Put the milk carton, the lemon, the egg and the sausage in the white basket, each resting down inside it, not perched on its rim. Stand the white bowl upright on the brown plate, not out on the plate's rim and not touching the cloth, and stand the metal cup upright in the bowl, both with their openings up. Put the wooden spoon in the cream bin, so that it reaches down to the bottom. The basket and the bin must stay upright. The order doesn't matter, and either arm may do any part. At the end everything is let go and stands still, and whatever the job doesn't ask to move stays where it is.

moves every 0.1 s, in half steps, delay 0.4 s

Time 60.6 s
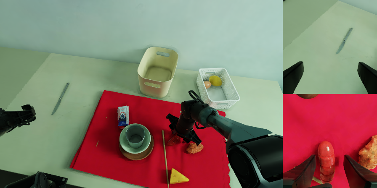C552 R546671318498600498566499424047 L395621320471567568592499540099

R495498505504500501491
R497498505502500502491
R499498504502500502491
R498498502502500500491
R498498502502500500491
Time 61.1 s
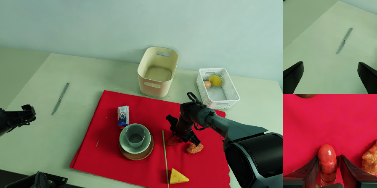C552 R546672318499600499565500424031 L395621320471567568592499540099

R500498502500500500495
R500498500500500500495
R505480503500498500495
R509462506502496500505
R528438537511484502500
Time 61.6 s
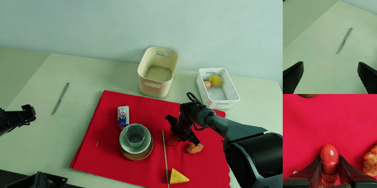C552 R546672318499600499565500424026 L395621320471567568592499540099

R549422567517472505500
R556426580521468504500
R550436575519470504500
R543446569517474503500
R541448567516476501500
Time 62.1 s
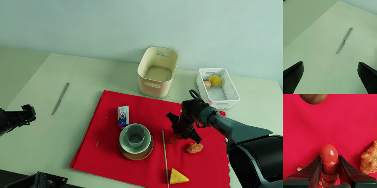C552 R549665323498600503570504429026 L395621320471567568592499540099

R542452567515478501500
R542458563512480500500
R542458563512482498500
R542458563512482498500
R544458562512482498500
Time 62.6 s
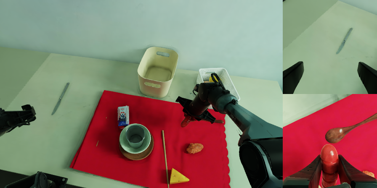C552 R558655337495599516581513443026 L395621320471567568592499540099

R548460564514480497500
R550462563513480495500
R552462563513480495500
R556468562513480493500
R558474562513480493500
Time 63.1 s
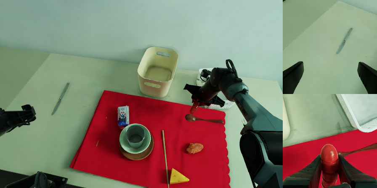C552 R568646352495597525589516457026 L395621320471567568592499540099

R560478561512480491500
R563486558512480491500
R565492556512480489500
R563516548508478488500
R562534542504476489500
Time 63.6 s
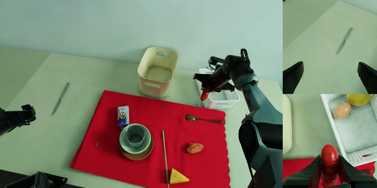C552 R580640366496594534595514471026 L395621320471567568592499540099

R557548539502474489500
R540562524494478493500
R522566510491482496500
R509548502492488500500
R502540498494492501500
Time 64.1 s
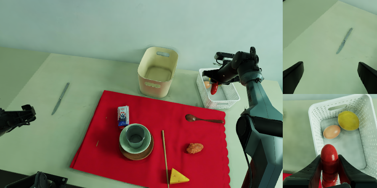C552 R593645376499592538599507486026 L395621320471567568592499540099

R500532498494496501500
R500532498495498503500
R500532498495498503500
R500526498
R500518500496498503500
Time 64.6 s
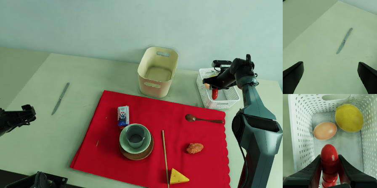C552 R595657377497595532600505494026 L395621320471567568592499540099

R500516500
R500516500
R500514500498498502500
R500514500496498503500
R498510502
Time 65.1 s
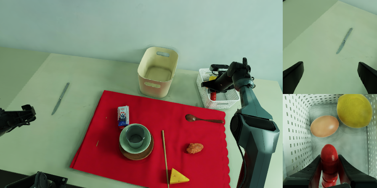C552 R595662376496596528600505494026 L395621320471567568592499540099

hold
R500496502
R500492502
R500492502
R500494502
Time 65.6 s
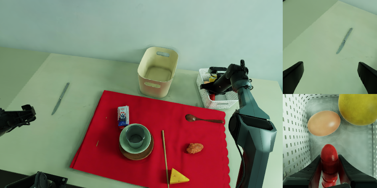C552 R595666375496597526600506495026 L395621320471567568592499540099

hold
hold
hold
hold
hold
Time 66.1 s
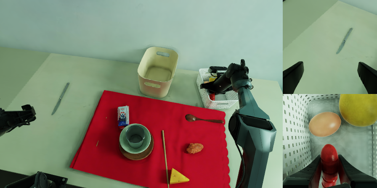C552 R595665376495596526600506495026 L395621320471567568592499540099

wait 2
R500500500500500500514
R500500500502500500508
R505480497504498497500
R513460495505498497500
R517432492511490492500
R518414488512484487500
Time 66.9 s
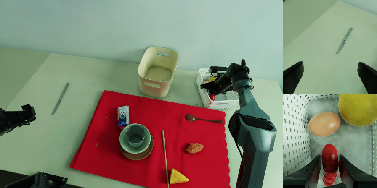C552 R595665376495596526600507495036 L395621320471567568592499540099

R505414483510472481500
R492420479507466476500
R478436474502460471500
R470446474499458467500
R459458470495458468500
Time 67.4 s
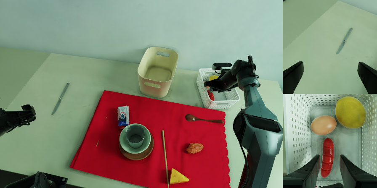C552 R597654374497595531600502504035 L395621320471567568592499540099

R456464466493458469500
R458474456490460469500
R458482447486460470500
R461494441484460473500
R464502434480460473500
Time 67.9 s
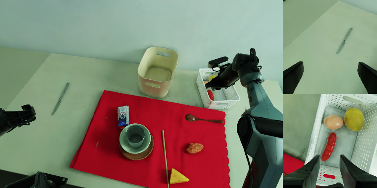C552 R591644368505596529594485531035 L395621320471567568592499540099

R469510431478460474495
R472514432478460474495
R476520435477462476500
R478524441477462476500
R482528451477462476500
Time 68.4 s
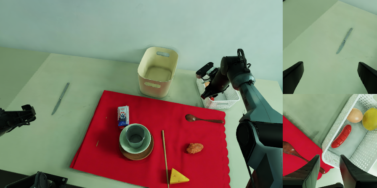C552 R583643356514597520578477558033 L395621320471567568592499540099

R485530458477460476500
R487534468477460478500
R488536474477460478500
R494528483485472485500
R495532487485474485500
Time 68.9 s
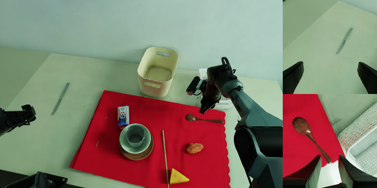C552 R577649345524597509556479580030 L395621320471567568592499540099

R496534489485474487500
R496534491485474487500
R496528493487480488500
R496524493488482490500
R499524494488484492500
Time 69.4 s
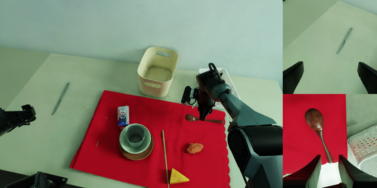C552 R576654342532595504536484592030 L395621320471567568592499540099

R499524494488482492500
R499524494488482492500
R499522496488482492500
R499518496490486492500
R501512496494490493500
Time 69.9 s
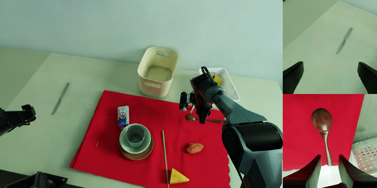C552 R575659341535594501525490596030 L395621320471567568592499540099

R502506498497494495500
R502504498
R501504496
R501504496
R499504496
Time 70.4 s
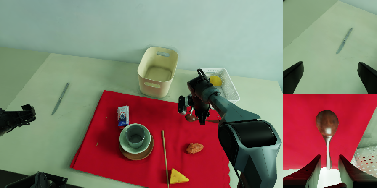C552 R575661341537593499518494598030 L395621320471567568592499540099

R499504496
R499504496
hold
hold
hold
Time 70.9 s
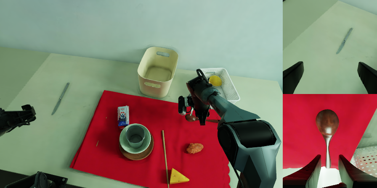C552 R575661341539592499516494599030 L395621320471567568592499540099

hold
R506516501496500503500
R512530500493500504500
R514536499493500504500
R511524504
R509518506
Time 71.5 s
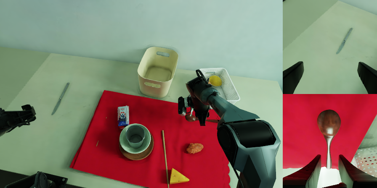C552 R575662340539592498516495599030 L395621320471567568592499540099

R508516507
R507516505
R509518502
R508518500
R509514502
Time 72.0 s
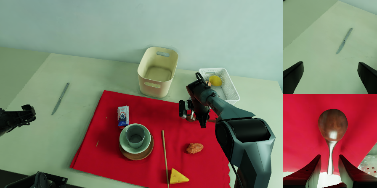C552 R577668340539592495515499599030 L395621320471567568592499540099

R509512502
R509510502
R507508503
R506508501
R506506501500502502494
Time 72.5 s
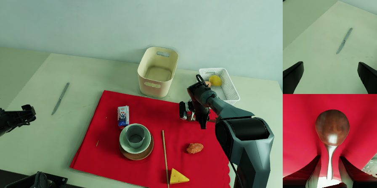C552 R577671340538592495515499599030 L395621320471567568592499540099

R506506501500502502494
R506506499500502502488
R506506501500502502488
R506506499498502502488
R504506497498502500491
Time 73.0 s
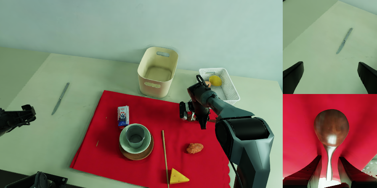C552 R578671340538593495514499599027 L395621320471567568592499540099

R502504498498500500493
R500504500500500502494
R498504500500500502495
R500504498498500500495
R500504498498500500504
